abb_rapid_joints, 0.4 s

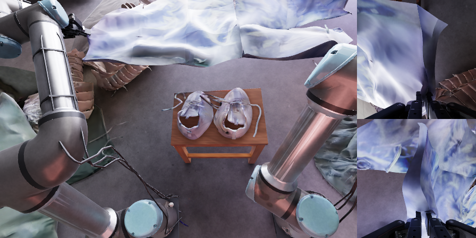R joints 54 -53 25 -48 -56 -46, 689 -423 642, 16 57 -81, -15 82 55, 10. L joints 108 -71 61 -95 -125 9, 654 458 644, 38 -48 -79, 4 86 -51, 9. Camera 2 3 1145, 43 17 -89, -1 -98 -19
T_ROB_R: MoveAbsJ [53.7,-52.6,24.7,-48.0,-56.3,-46.2], vmax, fine, tool0;
T_ROB_R: g_MoveTo 9.7;
T_ROB_L: MoveAbsJ [107.8,-70.7,60.8,-95.2,-125.1,9.2], vmax, fine, tool0;
T_ROB_L: g_MoveTo 9.1;

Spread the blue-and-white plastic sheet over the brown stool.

T_ROB_R: MoveAbsJ [51.9,-57.8,25.4,-39.7,-58.1,-53.4], vmax, fine, tool0;
T_ROB_R: g_MoveTo 0.0;
T_ROB_L: MoveAbsJ [113.1,-86.4,73.1,-91.3,-125.3,10.1], vmax, fine, tool0;
T_ROB_L: g_MoveTo 0.0;
